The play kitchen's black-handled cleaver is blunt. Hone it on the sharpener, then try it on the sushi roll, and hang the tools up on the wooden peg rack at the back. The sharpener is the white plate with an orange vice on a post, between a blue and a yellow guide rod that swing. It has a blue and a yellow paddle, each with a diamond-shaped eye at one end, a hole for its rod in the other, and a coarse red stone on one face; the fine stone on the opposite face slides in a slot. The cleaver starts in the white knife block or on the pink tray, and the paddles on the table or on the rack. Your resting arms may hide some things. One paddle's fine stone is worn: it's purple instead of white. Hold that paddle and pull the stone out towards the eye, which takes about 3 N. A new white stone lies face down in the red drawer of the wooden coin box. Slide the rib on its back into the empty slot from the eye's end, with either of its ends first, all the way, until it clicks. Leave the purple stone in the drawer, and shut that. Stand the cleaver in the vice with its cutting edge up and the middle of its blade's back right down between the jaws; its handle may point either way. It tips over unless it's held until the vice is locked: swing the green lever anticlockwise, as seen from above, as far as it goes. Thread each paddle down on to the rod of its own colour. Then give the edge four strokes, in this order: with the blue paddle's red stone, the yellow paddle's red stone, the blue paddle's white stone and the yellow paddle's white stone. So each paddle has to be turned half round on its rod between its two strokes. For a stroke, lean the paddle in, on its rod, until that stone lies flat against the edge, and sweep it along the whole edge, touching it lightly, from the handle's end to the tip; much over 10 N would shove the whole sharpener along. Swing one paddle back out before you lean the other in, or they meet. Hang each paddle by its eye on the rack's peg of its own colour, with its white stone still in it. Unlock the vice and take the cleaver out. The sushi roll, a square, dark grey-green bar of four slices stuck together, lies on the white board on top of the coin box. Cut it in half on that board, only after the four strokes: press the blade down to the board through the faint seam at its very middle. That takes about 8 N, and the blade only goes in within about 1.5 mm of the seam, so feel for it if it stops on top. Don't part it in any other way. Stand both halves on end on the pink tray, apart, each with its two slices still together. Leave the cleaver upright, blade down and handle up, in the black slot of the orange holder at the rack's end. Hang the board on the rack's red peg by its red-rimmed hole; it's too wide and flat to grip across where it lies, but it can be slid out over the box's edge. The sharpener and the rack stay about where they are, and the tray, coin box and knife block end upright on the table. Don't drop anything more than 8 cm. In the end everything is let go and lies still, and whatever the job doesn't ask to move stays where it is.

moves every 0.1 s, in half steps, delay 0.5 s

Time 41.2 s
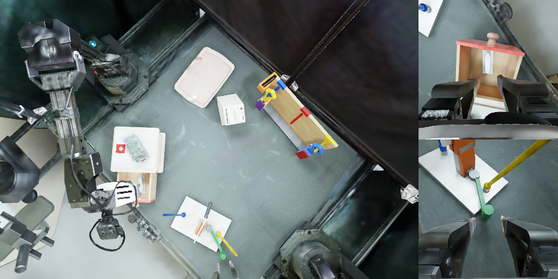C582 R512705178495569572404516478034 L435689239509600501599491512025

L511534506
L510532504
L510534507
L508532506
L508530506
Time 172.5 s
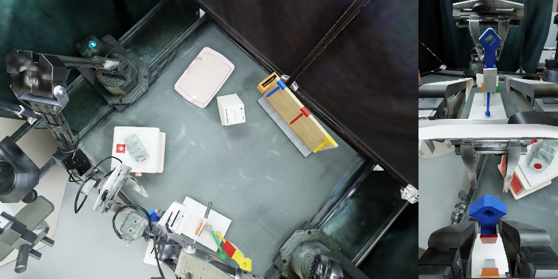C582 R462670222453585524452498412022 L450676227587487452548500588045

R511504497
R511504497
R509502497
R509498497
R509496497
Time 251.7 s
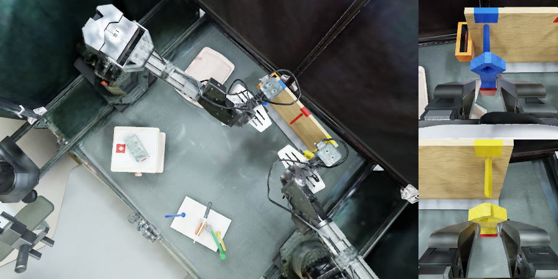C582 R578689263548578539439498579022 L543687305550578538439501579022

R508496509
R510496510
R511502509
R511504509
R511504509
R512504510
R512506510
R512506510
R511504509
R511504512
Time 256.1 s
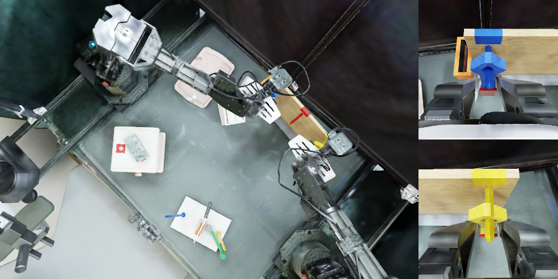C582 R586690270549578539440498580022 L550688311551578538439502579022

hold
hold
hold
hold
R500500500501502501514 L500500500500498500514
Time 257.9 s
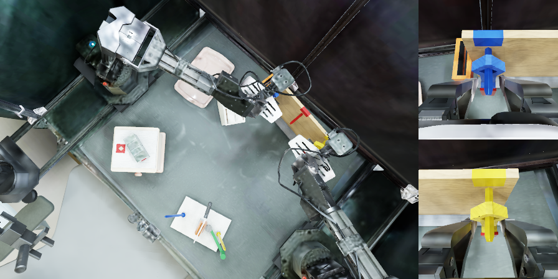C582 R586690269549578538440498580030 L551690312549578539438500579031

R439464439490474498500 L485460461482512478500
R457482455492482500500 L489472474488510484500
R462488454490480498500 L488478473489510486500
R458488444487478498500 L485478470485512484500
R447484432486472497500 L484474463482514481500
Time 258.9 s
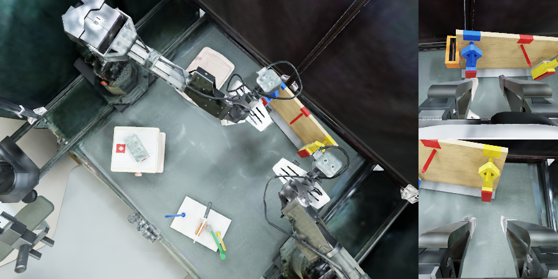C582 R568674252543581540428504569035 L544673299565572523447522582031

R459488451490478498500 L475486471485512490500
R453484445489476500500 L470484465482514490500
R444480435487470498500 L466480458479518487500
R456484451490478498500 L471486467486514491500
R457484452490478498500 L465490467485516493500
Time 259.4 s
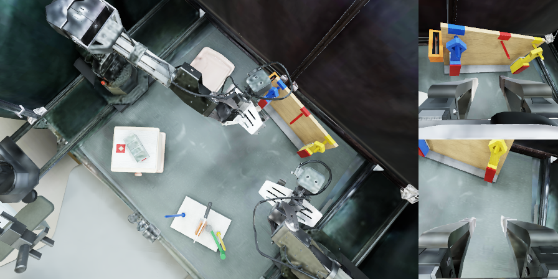C582 R559672240538584539418512555035 L541669292574566509457537582031

R452482446487476498500 L460488464482516492500
R444482435486470497500 L454484458479520492500
R457488449490478498500 L464492468486516494500
R457490449489478497500 L460494469485516495500
R452488446489476497500 L453492468480516497500
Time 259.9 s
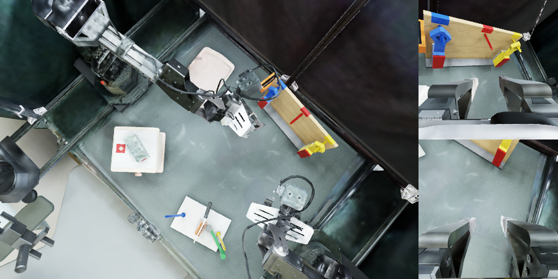C582 R550669230534586538410517541035 L536665286580560493468551580031

R444484435486470497500 L446492460477520497500
R457490449489478497500 L457494469484516498500
R457490449489478497500 L454496469484516498500
R453488445487476495500 L447498470483518500500
R445484434487470495500 L436496462480522499500
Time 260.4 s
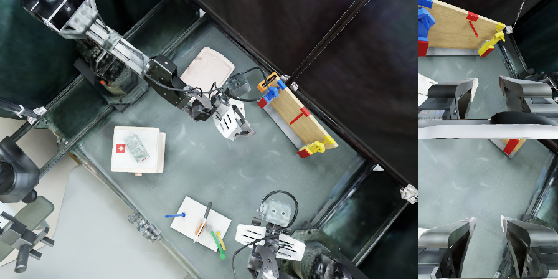C582 R541665219529589536405520526035 L529662279581554477479563575031

R459490448490476496500 L448498472484516501500
R458496447489476497500 L447502473486516502500
R451498442486474497500 L440506472483520505500
R444500429486470497500 L432506466480524505500
R459500448490478498500 L447506473486518505500
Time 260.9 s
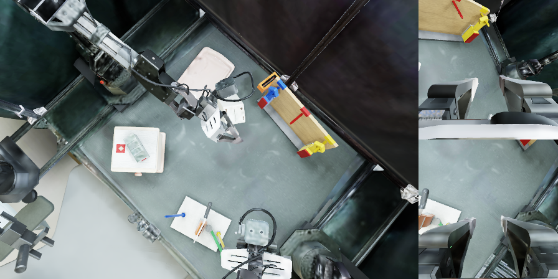C582 R531662208524591533403523508035 L520660273578548460489574567031

R463518452492480497500 L450510473487518507500
R462536451489480497500 L443512469486522508500
R455548441489476497500 L432514463486528508500
R467534457490480498500 L447514473493522504500
R478546468493484498500 L450518473494520506500
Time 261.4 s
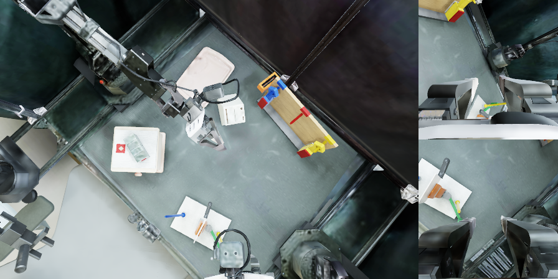C582 R520660195520594529404525488035 L508658266571541443498583556031

R482564475496488498500 L447518468488522508500
R482582473496488498500 L437522460486524511500
R489562477496490498500 L453518470488518508500
R495564480496494498500 L457524466490518510500
R499574484497496497500 L459530459488520511500
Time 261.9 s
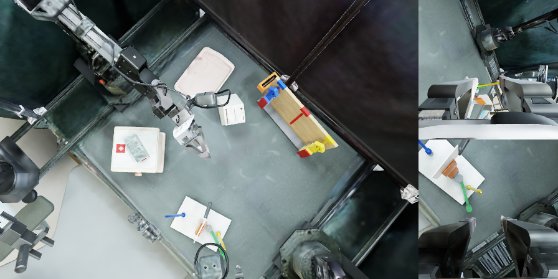C582 R514667188519595525406525476035 L499659261562537431500588547031

R498588486497496497500 L453536451485522514500
R500566486 L463532464488516511500
R500566486499494499500 L474536458488514511500
R499574484499494499500 L482542449486516511500
R499586484499494499500 L483546436481518512500
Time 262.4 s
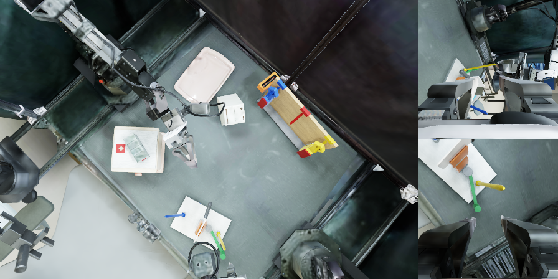C582 R510681185518595524407524471035 L490660254550532419502592538031

R502564487 L487530449486512508500
R504536490 L503534451486506505500
R506514492 L514544445484502501500
R507508493 L520554440483502502500
R506506492 L515540455486500502500
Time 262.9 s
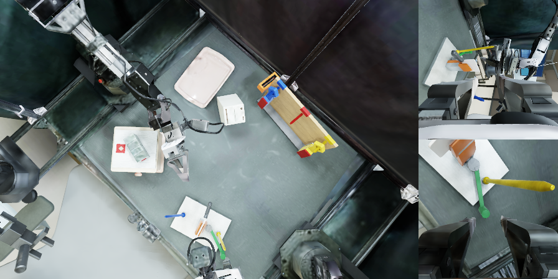C582 R509696183518596523408524469035 L484666245537526411499596528031

R506506492 L519544462487496498500
R509506492 L525556465487492495500
R506504494 L528564463486492497500
R504502496 L521548472490492498500
L519544482492492497500
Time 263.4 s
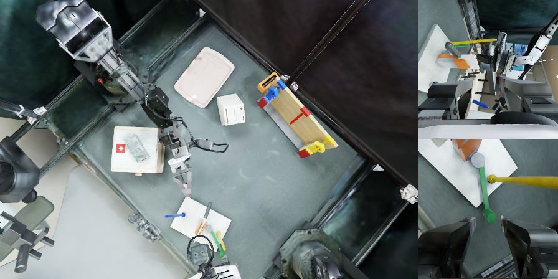C582 R508702183517596523408524468035 L486675233531518407497598518031

L516540488494492494500
L512538492494492494500
L510530493496492496500
L509526495496492496500
L507522496499494496500
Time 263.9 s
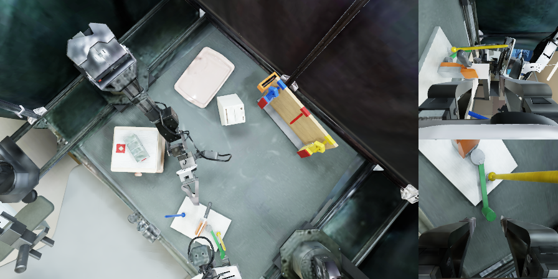C582 R509702182518596523409525467035 L491686226536509407498600509031

L506518497499494496500
L503516497499496496500
L503516497
L504516499499496496500
L501512499
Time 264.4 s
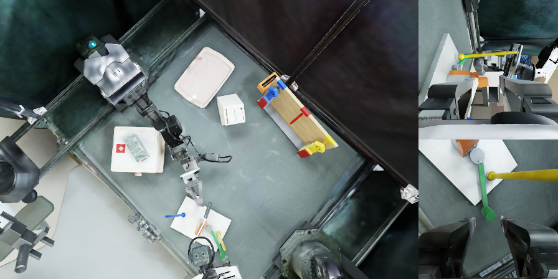C582 R509702182518596523409525467035 L494693225540506409500600506031

L500506500
hold
hold
hold
hold
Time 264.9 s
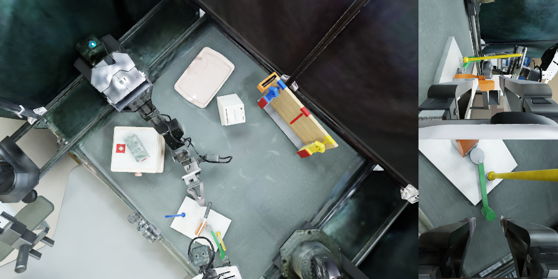C582 R509702182518596523409525467035 L495697224543504410501600505031

hold
hold
L497502500
L499504501
L499504501
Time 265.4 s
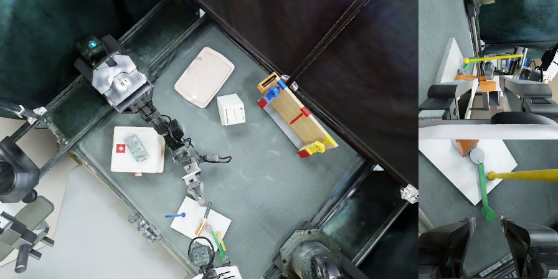C582 R509702182518596523409525467035 L495697224543504410502600505031

L503502492
L508502482
L511500476
L510496479
L510498482
L510498482
L510496482
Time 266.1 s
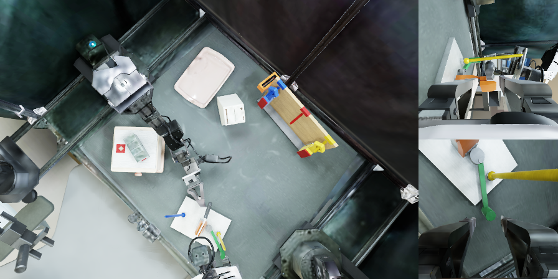C582 R509702182518596523409525467035 L495697223544504410502600505031

L509494480
L508494482
L507494487
L504494493
L503494494
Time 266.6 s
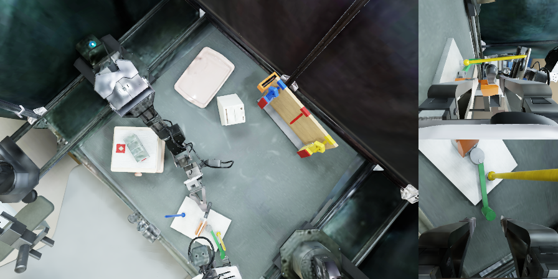C582 R509702182518596523409525467035 L497698220544504410502600506031

L503494494
L503492494
L503496497
hold
L500500500500500500470
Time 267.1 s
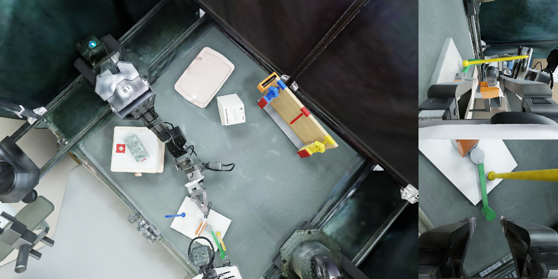C582 R509702182518596523409525467035 L498698218543504410503600506031

L500498500500500500470
L503498500500500500483
L501502501500500500489
L501502501500500500489
L501504501501500501489
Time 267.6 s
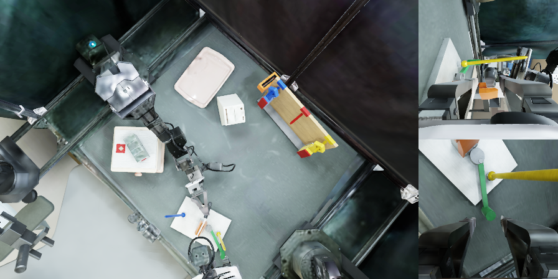C582 R509702182518596523409525467035 L498697217543504410502600505018

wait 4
R504518504
R508536509
R512552513
R514560515
R514544515
R511526512
R490514501503516500489
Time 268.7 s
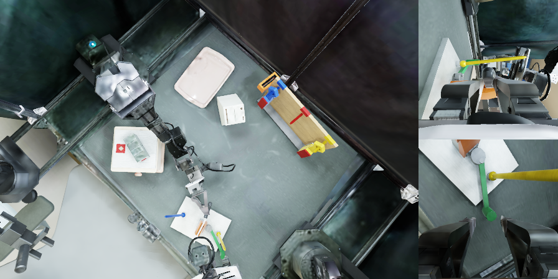C582 R509703182517596523409524467035 L498697217543503410502600505012

R473512495506532503489
R455508493508540506493
R446506493507542507500
R444506496507542507500
R442506500508542509500
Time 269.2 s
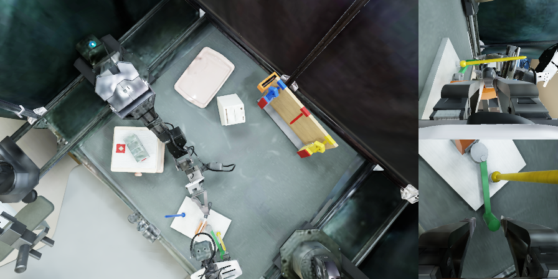C582 R510710183516596523408523467033 L498697217543503410502600505012

R445506508508542509500
R449506516507538507500
R466506516504526504500
R471504519504524504500
R477504519506524503500
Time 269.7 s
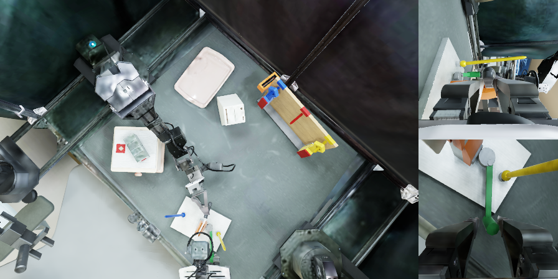C582 R500711182518596523402519498025 L498697217543503410502600505012

R475504521504522502500
R480506519504518502500
R483506519503516503500
R487504518503516503500
R485502519503516503500
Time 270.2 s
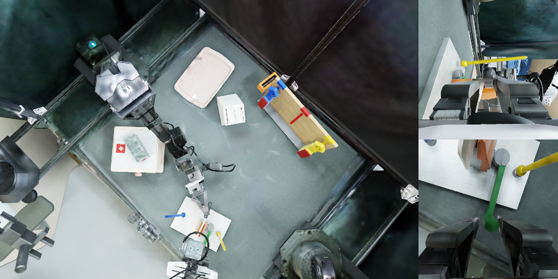C582 R491711183517596524403512522025 L498697217543504410502600505012

R488504520501516501500
R491504517503512500500
R495504515501508499500
R497504511
R497504511
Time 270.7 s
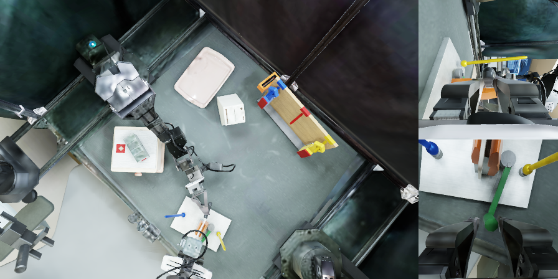C582 R487711186518596524407509535025 L498697217543504410502600505012

R497504511
R497504511
R497504511
R497502508
R498502507
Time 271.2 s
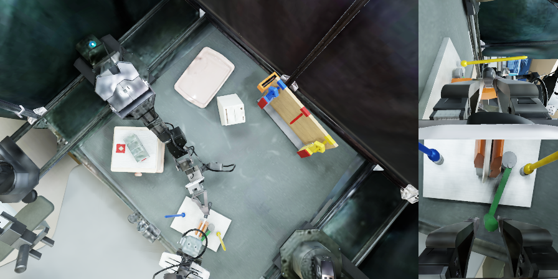C582 R486711187519595524408509539025 L498697217543504410502600505012

R498500504
R498500504
hold
hold
hold
